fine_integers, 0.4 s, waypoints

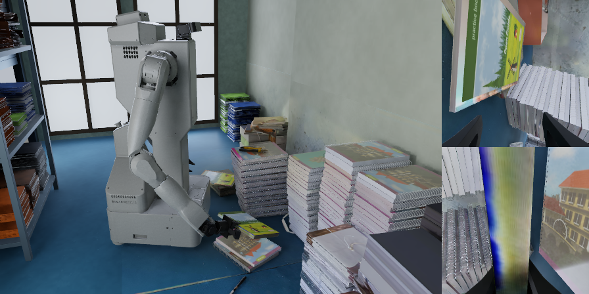R 385 -196 175, 67 66 -33, -23 -23 -94, 23. L 11 527 175, 92 12 -36, 36 2 93, 55. Camera 447 -1693 1159, -9 93 -34, 99 10 0
38471,-19633,17464,-17919,7463,-5382,2338,1124,52695,17541,14184,15785,11004,5525

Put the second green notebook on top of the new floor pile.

38701,-19872,17577,-17876,7499,-5442,0,757,52096,9204,13704,17709,10902,5485
